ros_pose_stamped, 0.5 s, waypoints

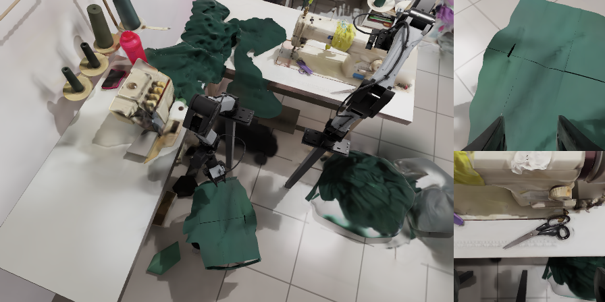R 275 -272 319, 49 1 -87, 0 -100 -1, 98. L -315 169 -104, -50 -56 -66, -75 66 1, 39. Camera -601 31 1060, 36 13 -93, 34 -94 0
right_pose: {position: {x: 0.2753, y: -0.2720, z: 0.3194}, orientation: {x: -0.967, y: -0.001, z: -0.253, w: 0.005}}
right_gripper: {position: 0.0982}
left_pose: {position: {x: -0.3152, y: 0.1691, z: -0.1038}, orientation: {x: 0.378, y: -0.830, z: 0.165, w: 0.376}}
left_gripper: {position: 0.0391}

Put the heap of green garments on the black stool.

finished: true
